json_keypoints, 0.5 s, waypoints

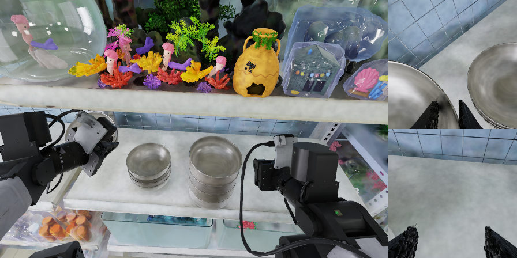R 233 -225 127, 85 2 -53, 2 -100 -1, 58. L 277 187 174, 76 -46 -46, -63 -71 -31, 20. Camera -83 -4 555, 73 -5 -68, -5 -100 2
{"right": {"points": [131.2, -227.1, 190.2, 232.5, -185.9, 127.2, 233.8, -264.3, 126.8]}, "left": {"points": [186.0, 242.8, 228.9, 264.0, 172.7, 167.3, 289.3, 201.4, 179.8]}}

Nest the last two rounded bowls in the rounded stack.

{"right": {"points": [133.5, -227.7, 193.1, 236.6, -188.8, 131.5, 236.5, -267.5, 131.9]}, "left": {"points": [186.0, 242.9, 228.9, 270.4, 180.1, 170.4, 283.0, 194.4, 176.6]}}
